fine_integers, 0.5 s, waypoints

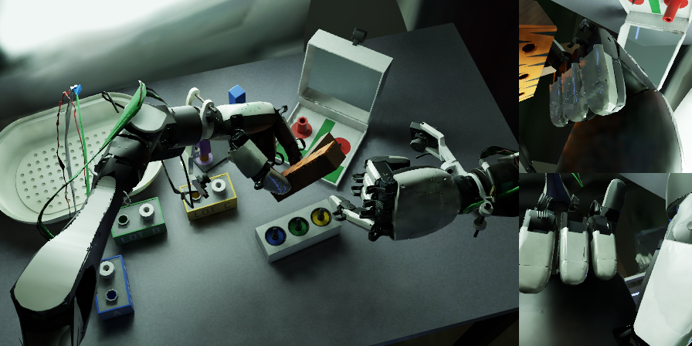R 325 -101 217, 22 53 -82, 18 -85 -50, 44, tips 41 107 70, 45 39 75, 24 75 5, 38 73 -10, 51 70 -25. L 414 -44 161, -78 -63 -4, 59 -71 -38, 37, tips 34 -100 76, 37 -37 79, 22 -73 12, 37 -72 -1, 51 -71 -14. Camera -18 164 1008, 46 -17 -87, -35 -94 0
32536,-10091,21690,-25636,-1512,-3507,4357,4112,10705,6959,4485,3863,7534,2411,7496,489,3805,7265,-982,5079,6951,-2540,41408,-4428,16069,18330,10865,-20335,3732,3444,-9987,7565,3656,-3715,7858,2196,-7282,1218,3699,-7197,-61,5142,-7057,-1380

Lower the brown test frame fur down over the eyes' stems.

33541,-6365,24588,-23304,-3585,-7463,5856,4061,11103,7014,4448,3432,7628,2411,7496,489,3808,7266,-979,5079,6951,-2540,36297,-1450,19786,12793,10155,-24512,1864,3445,-9990,7565,3655,-3713,7859,2194,-7282,1216,3697,-7197,-63,5142,-7057,-1380
